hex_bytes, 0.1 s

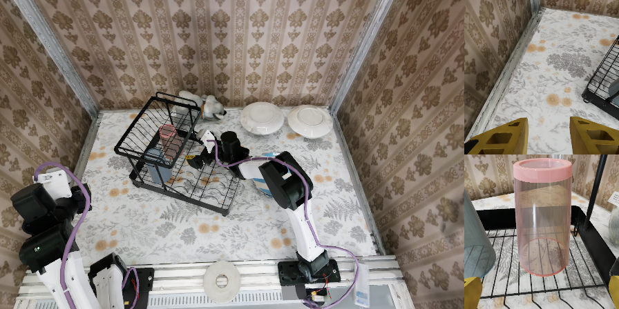R -139 814 580, -89 22 39, 40 0 91, 93. L -433 654 316, -28 55 79, 94 0 34, 30. Camera 924, 1 83 56, 100 -1 0

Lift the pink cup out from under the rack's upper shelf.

7FA7FB8A88048527FC005800800800800800800B15
